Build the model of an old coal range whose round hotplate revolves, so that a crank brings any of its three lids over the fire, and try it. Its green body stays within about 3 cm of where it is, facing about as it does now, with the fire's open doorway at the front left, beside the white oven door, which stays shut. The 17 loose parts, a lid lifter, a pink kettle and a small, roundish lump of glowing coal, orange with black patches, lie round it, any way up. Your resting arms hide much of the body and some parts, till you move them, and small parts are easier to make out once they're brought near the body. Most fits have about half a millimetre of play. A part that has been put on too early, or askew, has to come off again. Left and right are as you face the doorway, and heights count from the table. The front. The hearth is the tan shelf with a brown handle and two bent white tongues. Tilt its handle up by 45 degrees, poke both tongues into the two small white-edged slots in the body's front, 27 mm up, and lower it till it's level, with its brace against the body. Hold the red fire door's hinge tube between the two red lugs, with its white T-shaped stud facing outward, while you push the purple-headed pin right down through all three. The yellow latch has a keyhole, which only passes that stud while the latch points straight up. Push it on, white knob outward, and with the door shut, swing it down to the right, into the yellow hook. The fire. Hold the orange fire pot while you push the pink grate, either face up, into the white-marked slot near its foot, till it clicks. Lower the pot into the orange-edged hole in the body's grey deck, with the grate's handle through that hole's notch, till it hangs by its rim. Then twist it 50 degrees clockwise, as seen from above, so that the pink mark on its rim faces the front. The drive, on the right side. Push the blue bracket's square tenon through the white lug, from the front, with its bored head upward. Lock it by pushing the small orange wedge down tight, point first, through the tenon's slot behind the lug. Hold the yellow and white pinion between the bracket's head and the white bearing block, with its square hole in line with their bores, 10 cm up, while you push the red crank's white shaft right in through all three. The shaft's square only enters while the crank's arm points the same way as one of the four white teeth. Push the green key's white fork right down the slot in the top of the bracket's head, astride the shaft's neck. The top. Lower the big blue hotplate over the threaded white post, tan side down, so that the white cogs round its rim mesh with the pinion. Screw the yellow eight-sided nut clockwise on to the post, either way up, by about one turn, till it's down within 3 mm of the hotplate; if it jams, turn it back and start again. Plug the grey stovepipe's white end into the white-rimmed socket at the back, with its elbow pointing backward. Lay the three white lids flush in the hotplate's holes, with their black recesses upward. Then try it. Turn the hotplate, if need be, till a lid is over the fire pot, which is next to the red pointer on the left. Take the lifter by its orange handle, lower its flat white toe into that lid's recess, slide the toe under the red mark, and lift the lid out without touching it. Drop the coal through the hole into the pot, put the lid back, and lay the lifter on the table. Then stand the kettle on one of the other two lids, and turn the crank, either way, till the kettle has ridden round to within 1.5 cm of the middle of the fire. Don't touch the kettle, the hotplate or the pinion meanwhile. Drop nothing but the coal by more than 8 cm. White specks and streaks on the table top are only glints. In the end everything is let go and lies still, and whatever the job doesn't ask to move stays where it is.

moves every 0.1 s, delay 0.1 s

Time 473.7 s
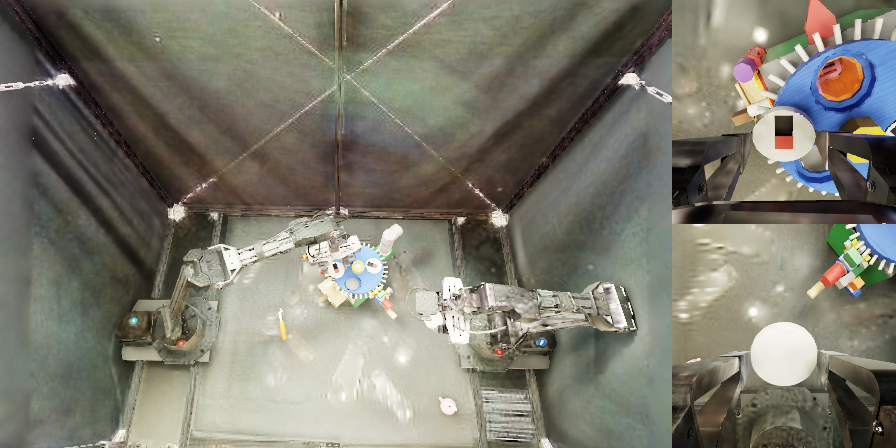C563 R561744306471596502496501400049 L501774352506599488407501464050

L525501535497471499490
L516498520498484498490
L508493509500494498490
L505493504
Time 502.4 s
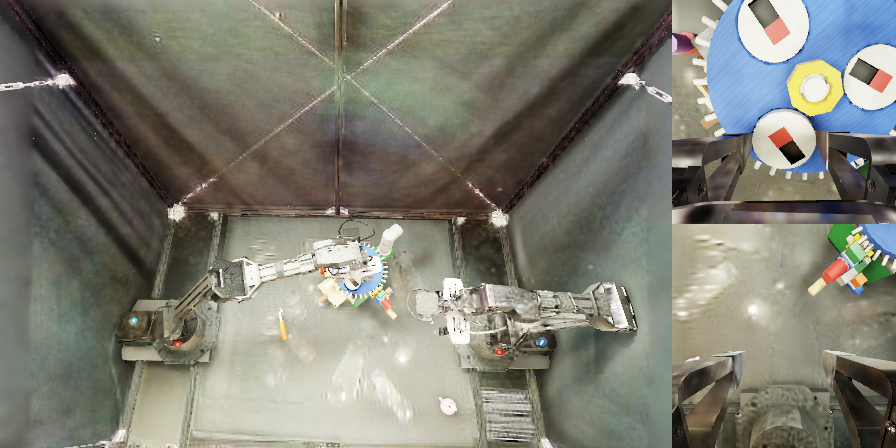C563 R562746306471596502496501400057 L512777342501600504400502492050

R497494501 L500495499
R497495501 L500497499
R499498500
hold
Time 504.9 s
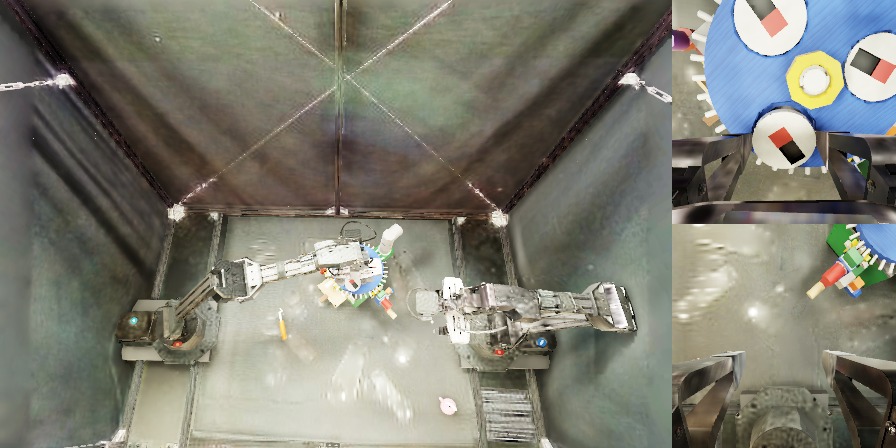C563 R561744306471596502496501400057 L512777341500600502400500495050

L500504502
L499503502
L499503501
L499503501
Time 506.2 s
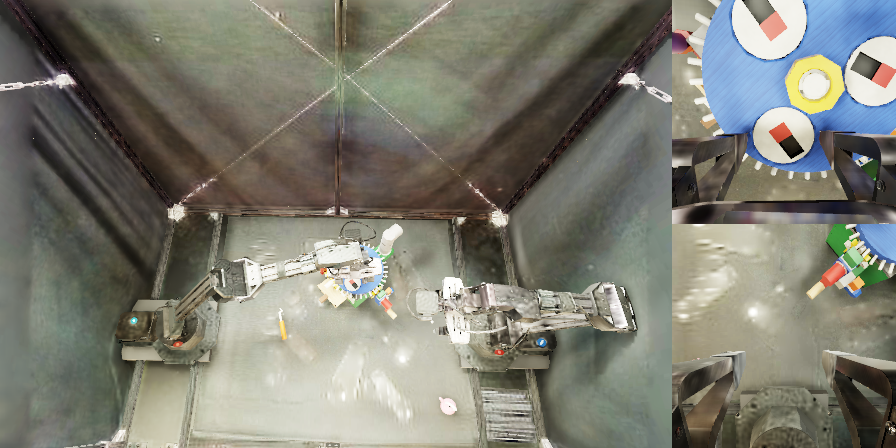C563 R561744306470596502496501400057 L512778341501600502400501494057

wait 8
L501497500
L501494500
L501485500
L501478500
L502470500
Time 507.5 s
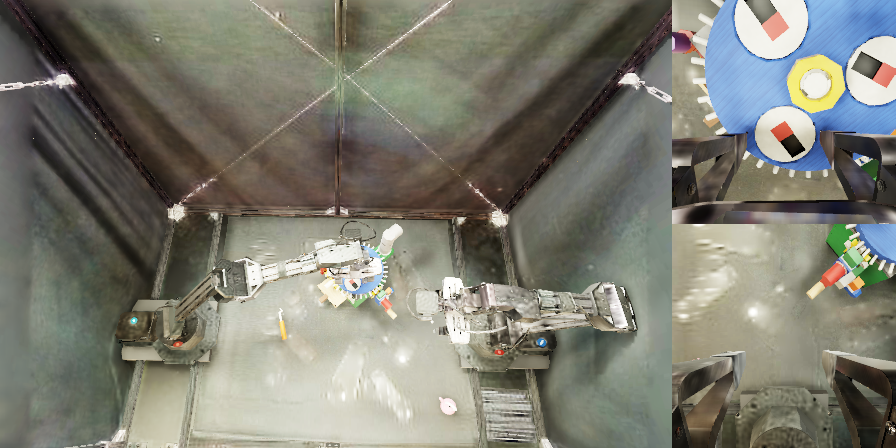C563 R561744306470596502496501400057 L512777341499600502400499494058

L501466499
L501475500
L502485499
L502493500
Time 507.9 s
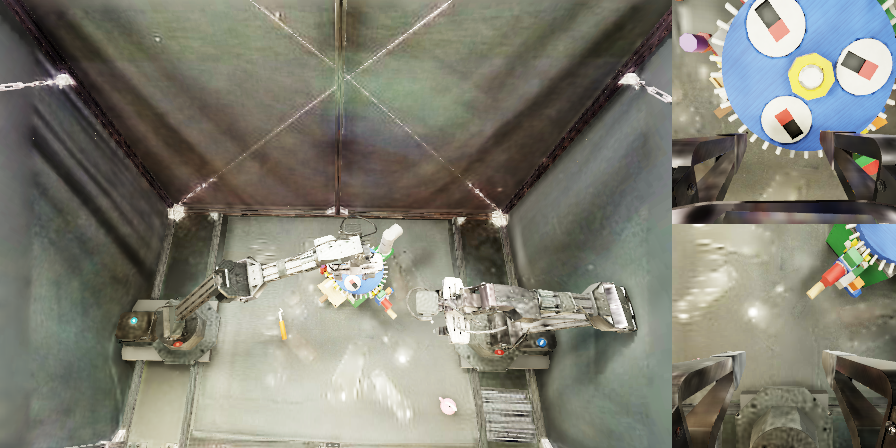C563 R561744306470596502496501400057 L511769341499600502400499494058

L502493500
L502493500
L502493500
L501496499
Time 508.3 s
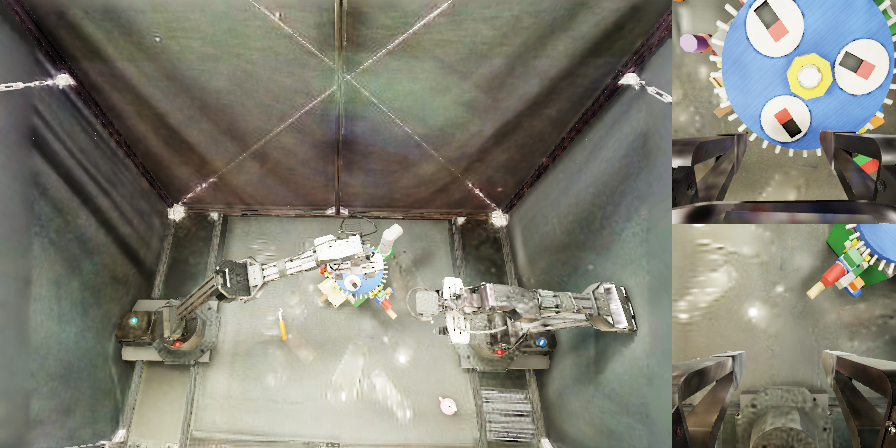C563 R561744306470596502496501400057 L512768341499600502400500494058

L501497499
L500497500
L500497500
L500498500
L500498500
L500498499
L500498499
L500498499
L500498500
L500498500
L500498500
L500500498506502499460
L500504497512504498460
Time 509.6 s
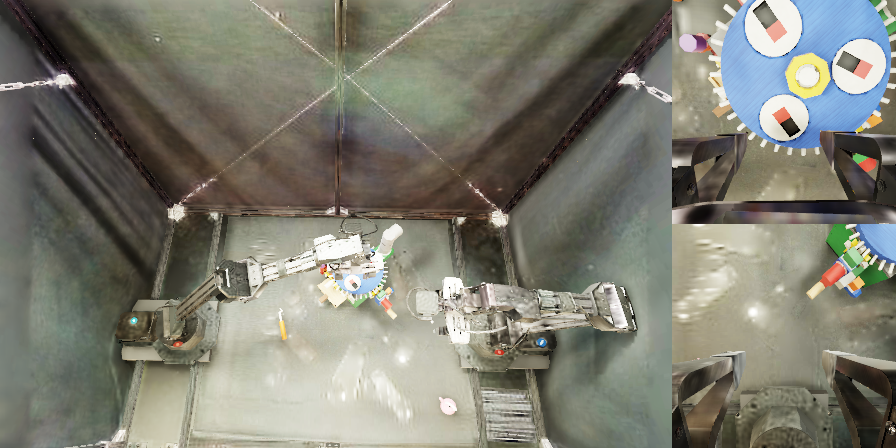C563 R561744306470596502496501400057 L512768342500600503400500494051

L502511494518510498460
L504517490522514498476
L504520491522516498492
L504520494520515498500
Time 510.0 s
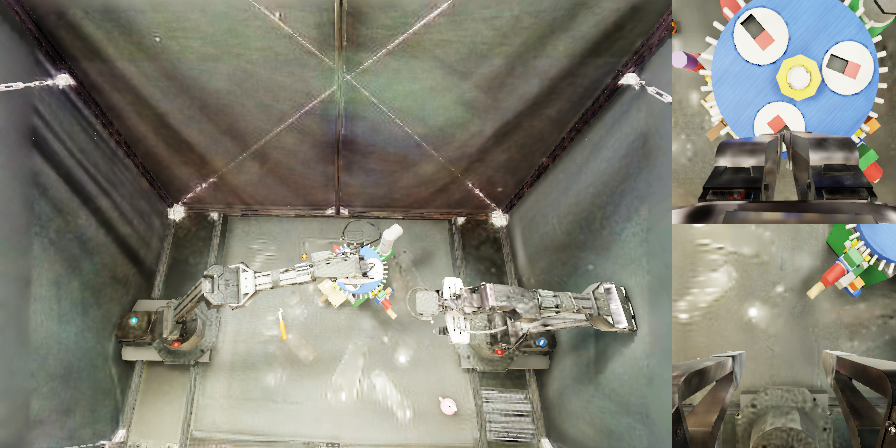C563 R561744306470596502496501400057 L513771340506597524400504505000

L502514498512510499500
L499508500506505501500
L498503503503501501500
L497503501
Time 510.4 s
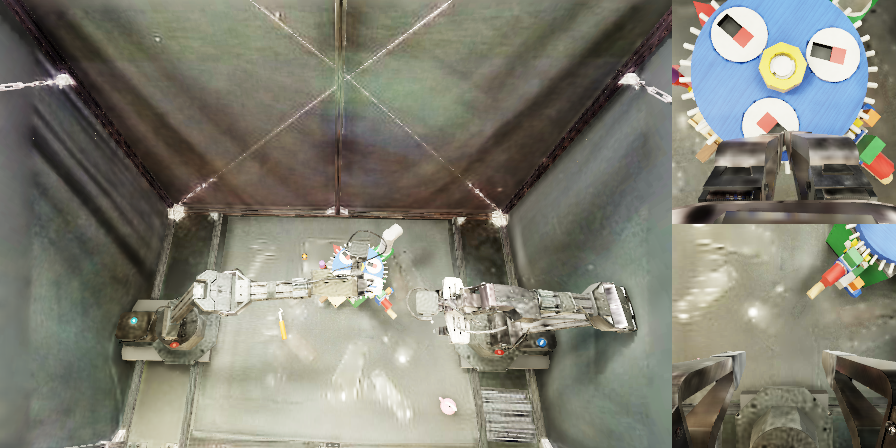C563 R561744306470596502496501400057 L514774339511593536401505516000

L498503500
L498502500
hold
hold
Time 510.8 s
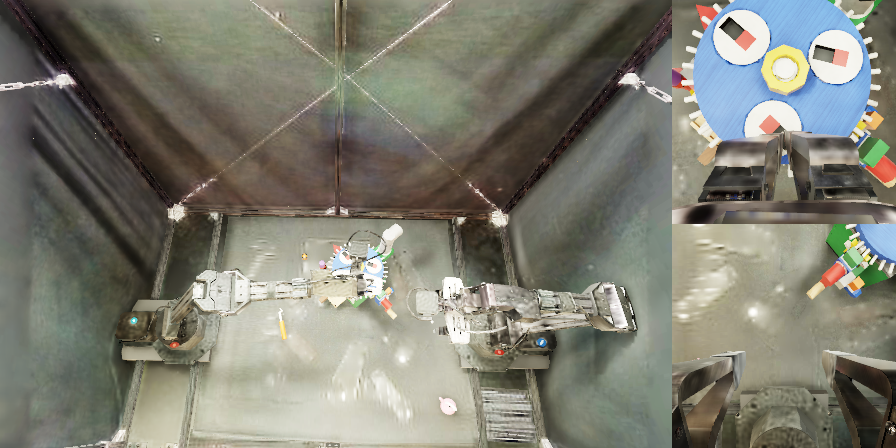C563 R561744306470596502496501400057 L514775340510593536401504517000

hold
L499505499500501501500
L498508498499500502500
L499510499
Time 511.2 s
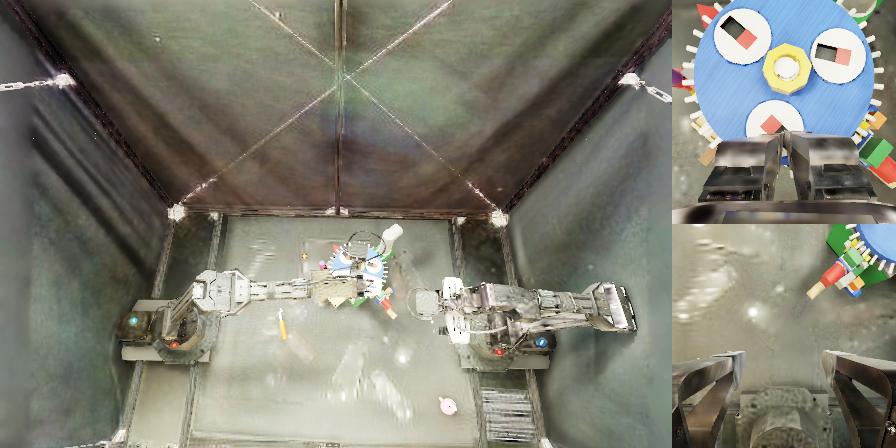C563 R561744306470596502496501400057 L514775340510593537402504517000

L499511499
L500511499
L500511499
L500509499
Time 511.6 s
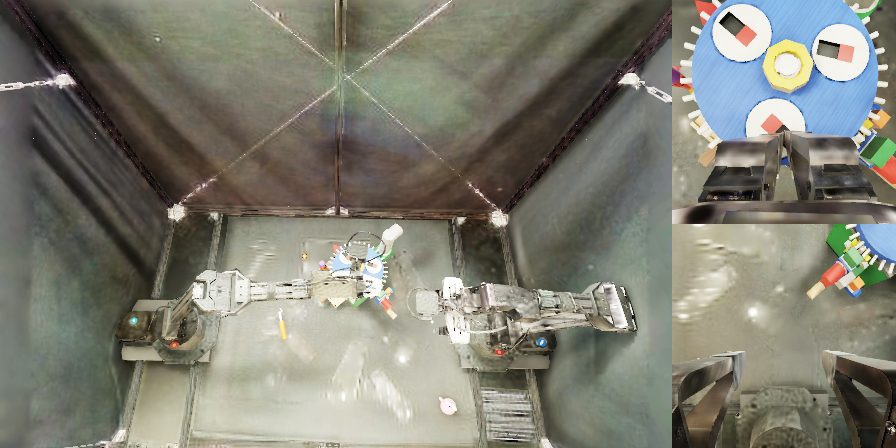C563 R561744306470596502496501400057 L513777339510593536402504517000

L501507499500500500500
L501507499
L501506499
L500505499
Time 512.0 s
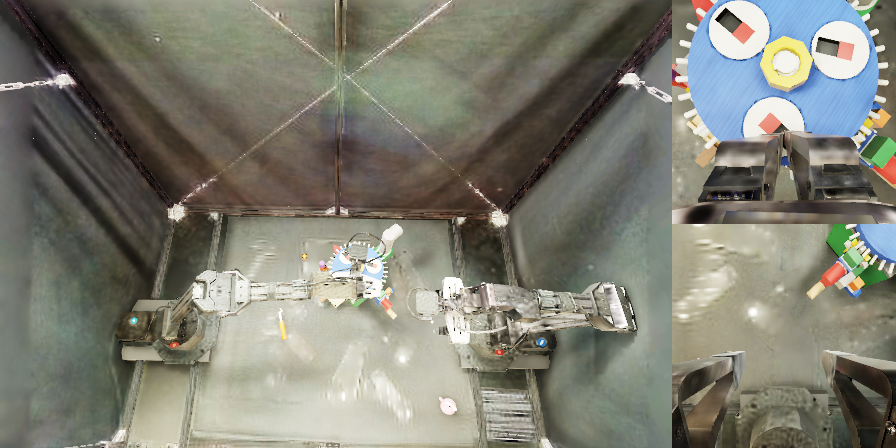C563 R561744306470596502496501400057 L514778339510593536402504518000

L500504499
L500504500
L500504500
L500503500
L500503500
L500503500
L500503500
L500503500
L500503500
L500503500
L500502500
hold
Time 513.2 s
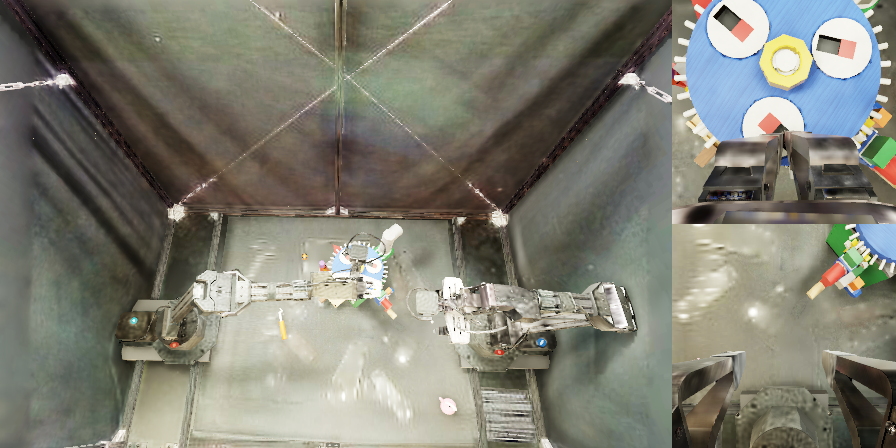C563 R561744306470596502496501400057 L514778339510593537402504517000

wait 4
L500489498
L500477497500501498500
L499470492500501499500
L499465488500501499500
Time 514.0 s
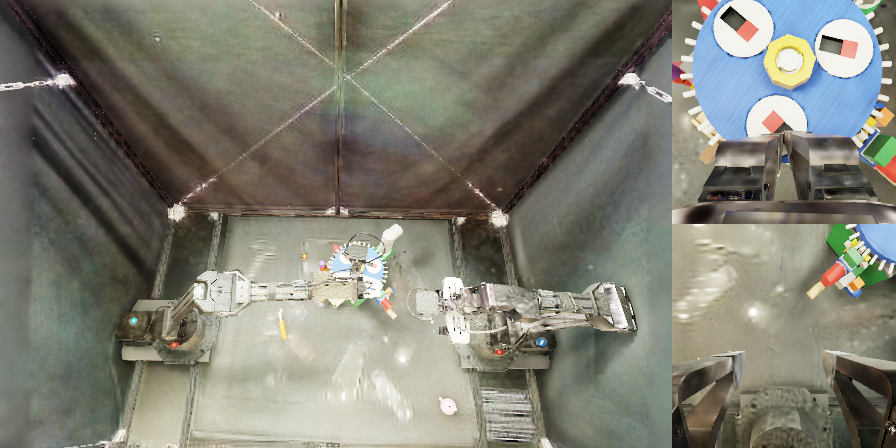C563 R561744306470596502496501400057 L513777339508593536401502517000

L499470490
L500478494
L502482498500501496500
L502482501500500496500
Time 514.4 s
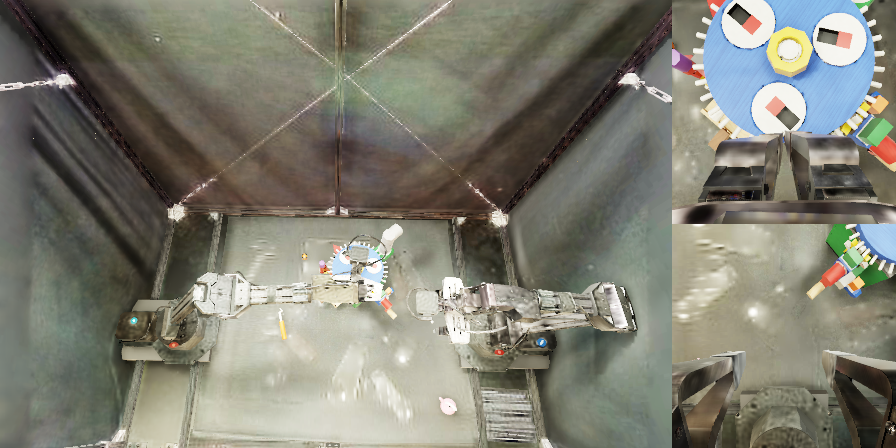C563 R561744306470596502496501400057 L512773335506593536401500517000

L502482501500500496500
L502483501500501496500
L501487501500501497500
L501492501
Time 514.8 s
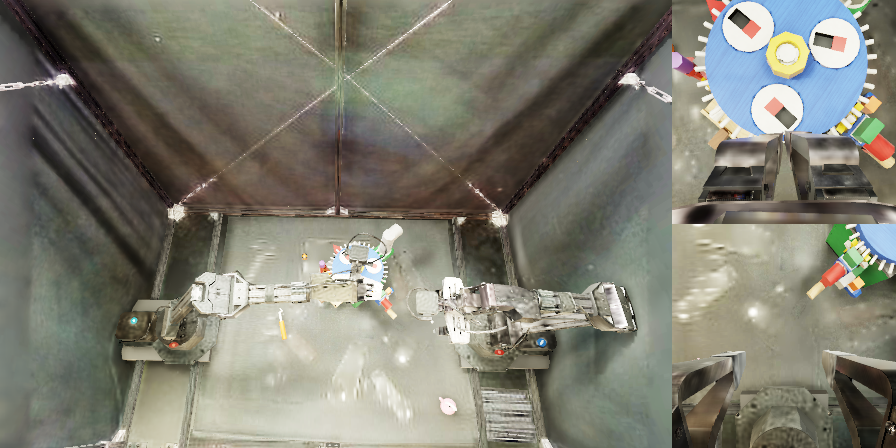C563 R561744306470596502496501400057 L512770335508593536402502517000

L500497502
hold
hold
hold
L500500502
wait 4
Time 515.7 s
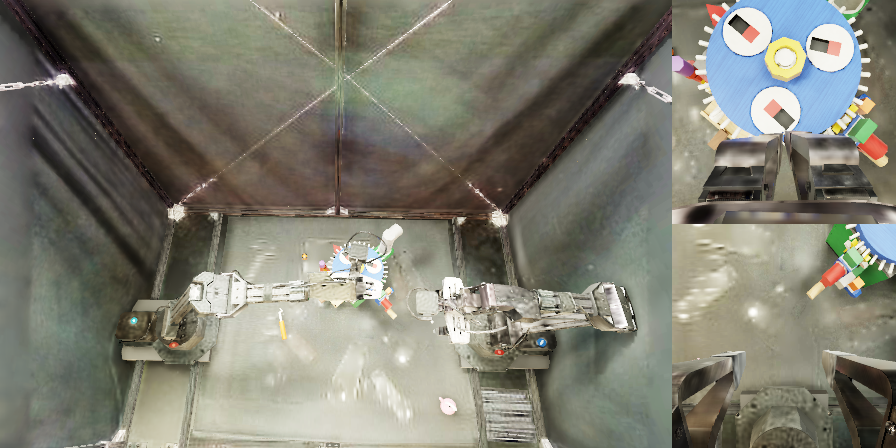C563 R561744306470596502496501400057 L513769335510593536402503518000

L492503497501508505533
L484505492502516509533
L476512487503525514524
L472516482503531517505
R484501512499505498481 L470520479503534519500
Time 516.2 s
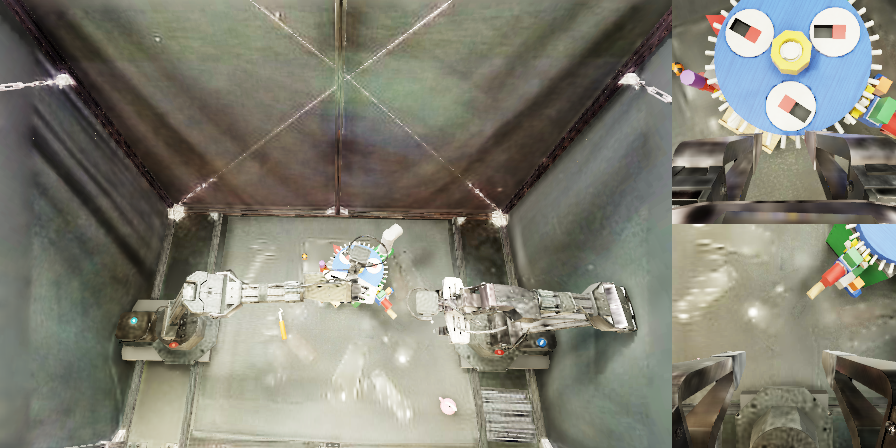C563 R561744306470596502496501400057 L507770334507593536408492539033

R469502523499510496481 L469521479502534520500
R453503536499514495489 L470521480502534519500
R446504542500514495500 L470522481502534519500
R443505545500513497500 L470522481501534519500
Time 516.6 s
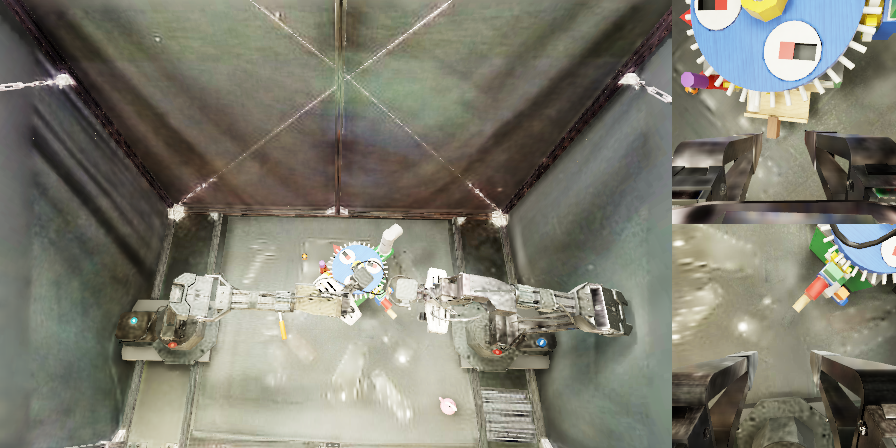C563 R550746314476597504485500401039 L497775328502593537437472573033

R443506545500512498500 L469522481501534519500
R443508545500510500500 L469521481501534519500
R443509546501508501500 L469521481501534519500
R444511545501507502500 L469522482500534520500
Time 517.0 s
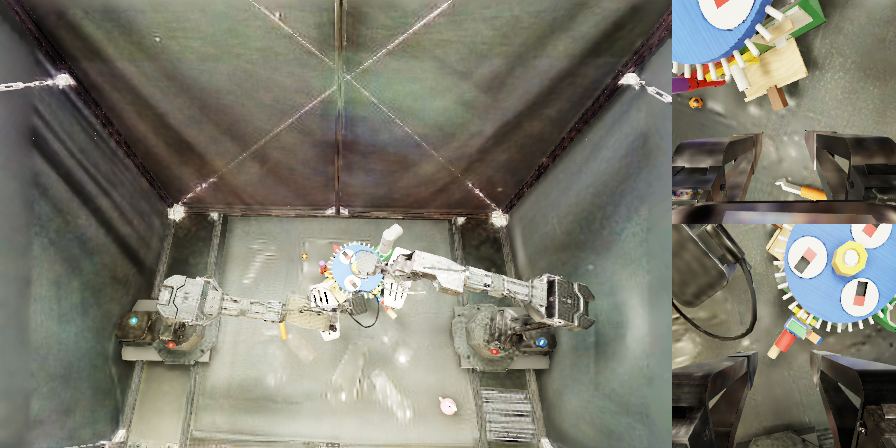C563 R530749329480598506472501404039 L488781323498592539482461590033

R444511545501507503500 L469521482500534520500
R445513545501506504500 L469522483500534520500
R446515545502505504500 L469522483500534519500
R447518544502504505500 L469522483500534520500
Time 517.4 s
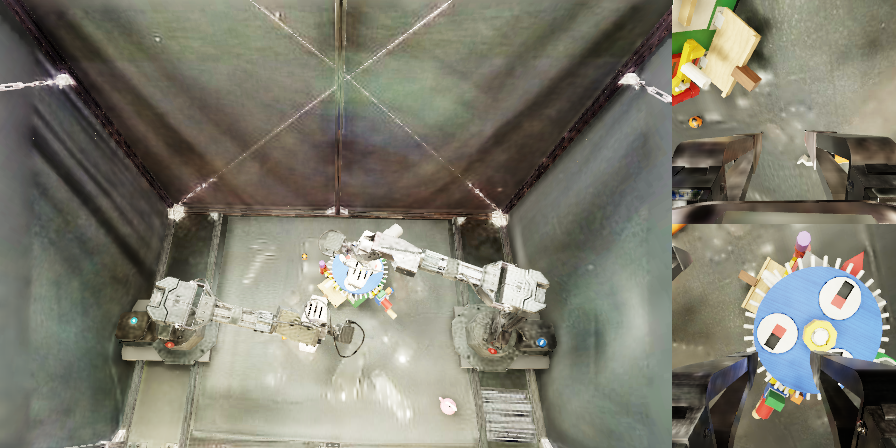C563 R510756345480598508464501407039 L478786318494591541530463588033

R448519543502503506500 L469521483500534520500
R450523541502503506500 L468522484500533520500
R452527540503503505500 L468522484499533520500
R456532536503502505500 L468522484500534521500
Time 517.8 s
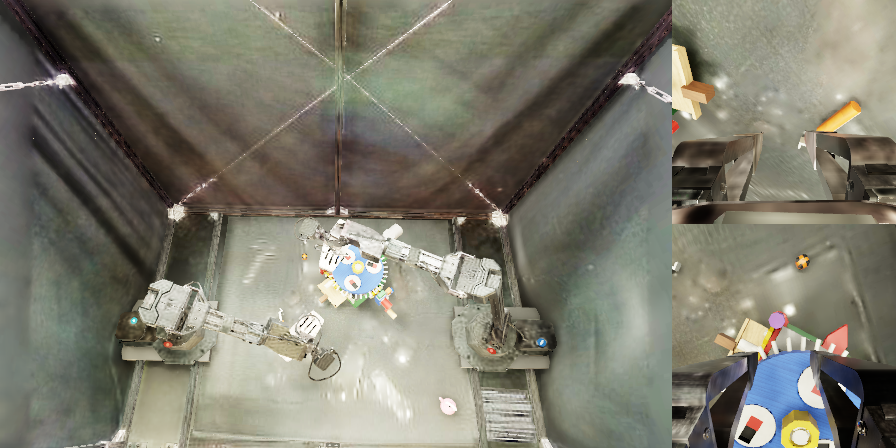C563 R492768359477597510460500408039 L469792312492590544571475565033

R460536533502502504500 L468521485500534521500
R466542528501501503500 L471521486500530519500
R473546525 L474520489501525517500
R481539518501501501500 L482515494501515511500
